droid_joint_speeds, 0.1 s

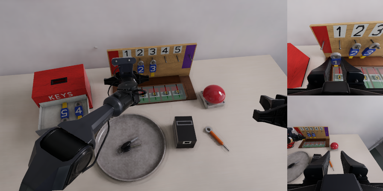R joints -10 44 -45 1 36 -1, 264 -322 308, 86 -4 -50, -5 -100 -1, 32. L joints -37 139 -109 68 33 -86, 575 31 118, 85 3 -52, 2 -100 -3, 28. Camera 14 24 698, 61 -7 -79, -12 -99 0

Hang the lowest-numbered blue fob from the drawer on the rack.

[0.00, 0.00, 0.00, 0.00, 0.00, 0.00, 0.67, -0.01, 0.02, -0.03, -0.02, 0.03, 0.04, 1.00]
